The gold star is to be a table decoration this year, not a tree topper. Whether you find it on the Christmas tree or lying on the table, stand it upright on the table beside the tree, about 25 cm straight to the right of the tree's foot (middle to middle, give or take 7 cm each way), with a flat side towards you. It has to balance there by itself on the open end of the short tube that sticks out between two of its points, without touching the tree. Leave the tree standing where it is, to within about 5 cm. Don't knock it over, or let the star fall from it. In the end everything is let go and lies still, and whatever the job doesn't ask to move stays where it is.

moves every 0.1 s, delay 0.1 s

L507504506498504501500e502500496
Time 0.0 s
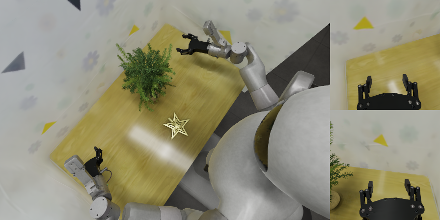C575 R521693384411525539540499592071e618688288 L423692257449556565580503560070e524689190

L529516521494515503500e507498485
L562533538489528504500e514495471
L597550544486539503500e520491461
L627559538487547501500e522487455
L645560523490548497500e522483455
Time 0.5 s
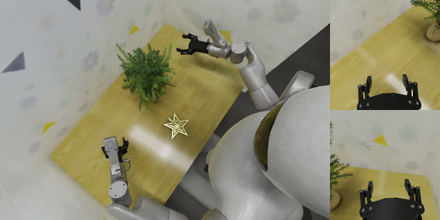C575 R521693384411525539540499592071e618688288 L461710274485566573599515507070e529686178

L645551505493544493500e519481460
L624535493495536492500e514483468
L580519490497523495500e508488480
L533506494499509498500e504495492
L507501498
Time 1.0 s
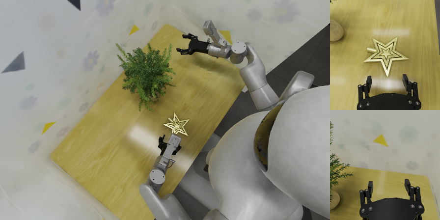C575 R521693384411525539540499592071e618688288 L511725272528571565589505455070e536680164

hold
hold
hold
L502508511500499500481
L504514520501498500481
L505514521501498500488e493505509
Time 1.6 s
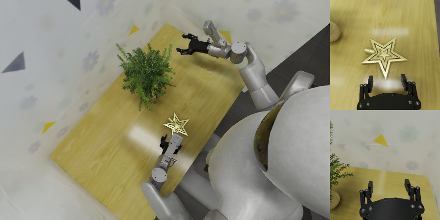C575 R521693384411525539540499592071e618688288 L512728275527571565590506456059e536680165

L503509513e489502502
L503509508
L503510508
L503509508
L502507506
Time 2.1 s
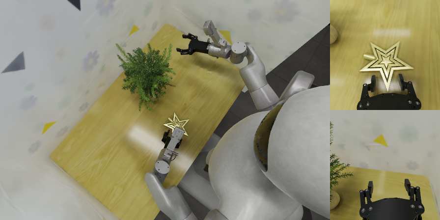C575 R521693384411525539540499592071e618688288 L513733281526571566590506458052e534682168

L502506505
L502506504e494500500
L501505504e493500500
L500506502
L500505501
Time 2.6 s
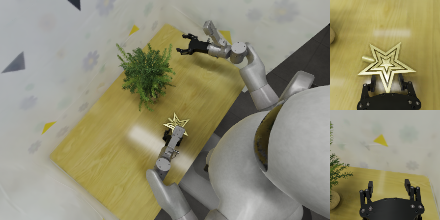C575 R521693384411525539540499592071e618688288 L514736283526571566590506457052e533683170

L501504501
L501503502
L501502501500500500460
L500502500500500500460
L499502500500500500462
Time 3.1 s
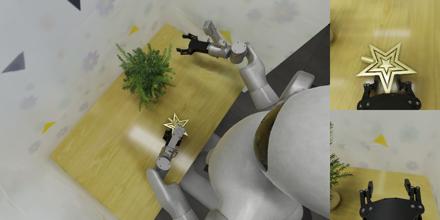C575 R521693384411525539540499592071e618688288 L515737284526570566590506457028e533683170

L499501500500500500473
L499501500499499500474
L499501500499499500473
hold
hold
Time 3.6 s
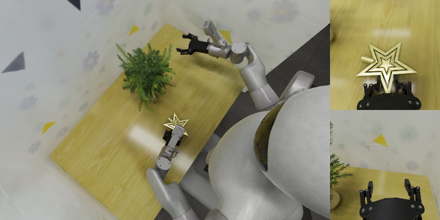C575 R521693384411525539540499592071e618688288 L515737284526570566590506458028e532683170

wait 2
L500493496500500499490
L499486492499501498490
R499501501505500498477 L500481486496502492490
R499502503510501496477e512496504 L500480483494502487490
R500503500515501493485e518494504 L498477483492501484490
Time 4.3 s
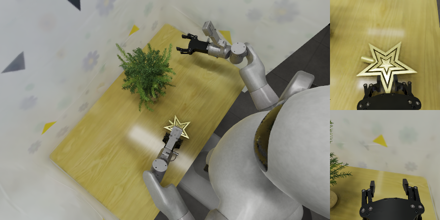C575 R520693385412524542541491591051e620687288 L515732278536571560590492456027e527682169

R501504497519499491500 L500475482490501481490e459492495
R501504493521498490500 L501472486490500481490e456490495
R503504492522497489500 L502474485488499482490
R504504488522495489500 L507470491490497480490
R506504486522494489500 L507469495492495480490e475489496
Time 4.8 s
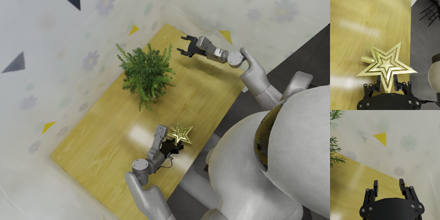C575 R521694383415523548534454582049e628684288 L517719270558566548581455464027e514680168

R507504483521493489500 L508472498493493480490
R509504481521491489500 L509473500494491481490
R510504477520489490500 L508479503497492485490
R511505475520488490500 L506486503499495491490
R513505473519487490500 L506489504500496492490e496495494
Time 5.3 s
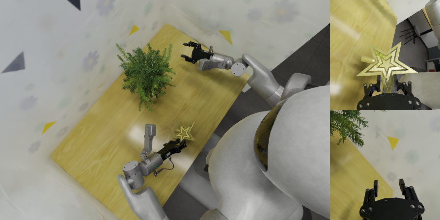C575 R525694372412521542508418556049e642676288 L521707270570550550565427482027e509677167

R514505471518486491500 L506489504500496493490e485486487
R515504470518484492500 L504493502497495493490
R516504468517483493500 L506490503498495492490
R517503467517482495500 L507490504498494491490
R517503465516481496500 L508489506497493489490
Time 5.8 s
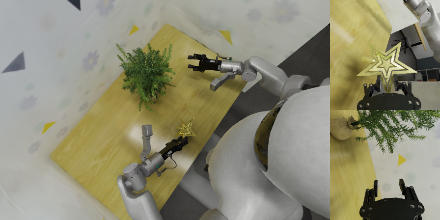C575 R532695356404520521485404523049e653666289 L523702273571540558554416491027e506673163

R517504465515481498500 L508490507496492488490e498494493
R517503464515480500500 L508490509497491488490
R517503464514480501500 L509491511496491488490
R517502465513480502500 L510490513496491486490e511504499
R516501465512480505500 L509492513496491487490
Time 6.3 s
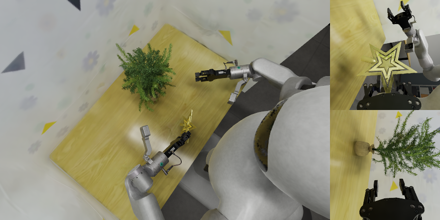C575 R540695336402517490484402489049e660658292 L527697278569530566534406507027e508673161

R514500465512480506500 L508494514495491487490
R511501467511482506500 L507494515495491487490e494496498
R510500470510484507500 L507496515494492487490e484491496
R507500474507487507500 L507500512494495490490
R504500477505490506500 L507499514495495491490
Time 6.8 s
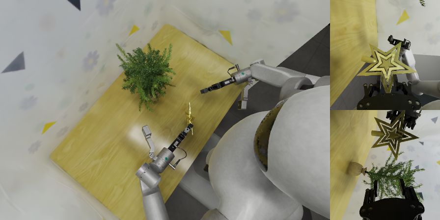C575 R544694321407510465502405468049e662653298 L530696284564524573512403521027e508672161

R498500482504494503500 L505500514497496493490
R494500486502497501500 L505500512499498495490e491501506
R495498492 L502499508500499497490e490498503
R498499498 L500499502
L500497501
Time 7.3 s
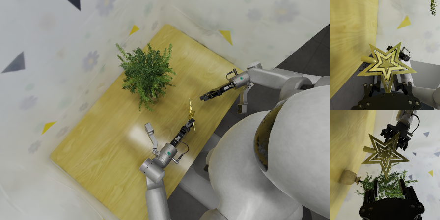C575 R544694314410508458509407464049e662653301 L532698289563522574503403526027e506673164

L500497501
L500497501
L501497501
L501497501
L500498501
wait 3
R487502494500500499500
R476503489
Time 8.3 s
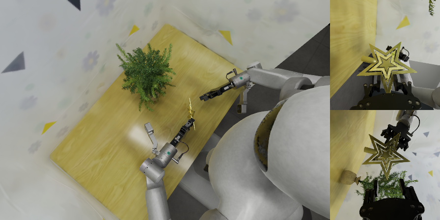C575 R542694313410509458508407464049e661654301 L532697290563521575502403525027e506673164

R474499488499500500500
R481499492
R485498493
R487499494
R489498495
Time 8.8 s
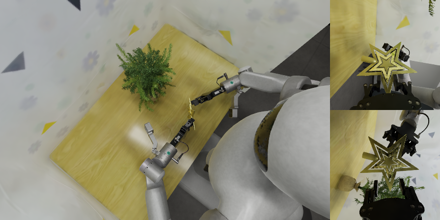C575 R532696308410510458507407464049e657660301 L532697290563521575502403525027e506673164

R491498496
R493499496
R493499496
R493499497
R494498497
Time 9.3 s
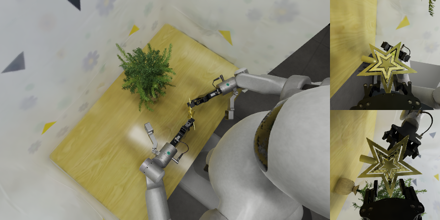C575 R528696307410510458507407464049e655662301 L532697290563521575502403525027e506673164

R495499497
R496499498
R498499499499500500460
R499499500499500500460
R500499500499500500465
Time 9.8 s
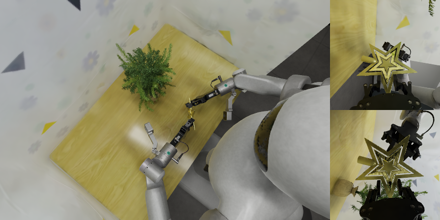C575 R527696306410509458507407464029e654664301 L532697290563521575502403525027e506673164

R500499500500500500472
R500500500500500500472
R500500500500500500472
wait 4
L501500500500500500515
L500500500500500500515
L500500500500500500512
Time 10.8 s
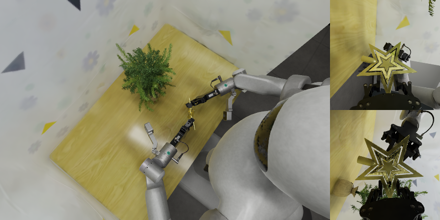C575 R527696306410509458507407464029e654664301 L532697290563521575502403525033e506673164

hold
hold
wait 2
L496498494
L491497488
R509499504 L484495480
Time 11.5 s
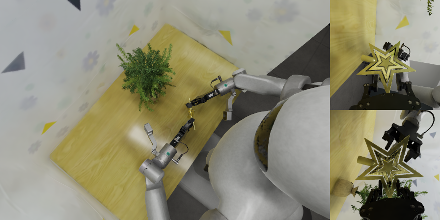C575 R527696306410509458507407464029e655663301 L531696288563521575502403525040e505672162

R518498507 L479494475
R528499517501506499490 L478495474e483470479
R533500525503511499490 L480495475e482468481
R533503536504517499490 L485497481
R530505545504521500490 L491498488
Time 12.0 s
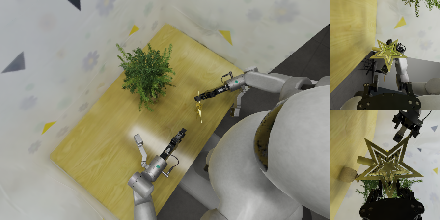C575 R538694315406510469503408461029e661656296 L521693277563521575502403525040e499660154

R523506550504523500490 L496499494
R516508552504524500490 L498500498e492491498
R509507555504524502490 Le491491499
R505508557503524502490
R499508559502523503490
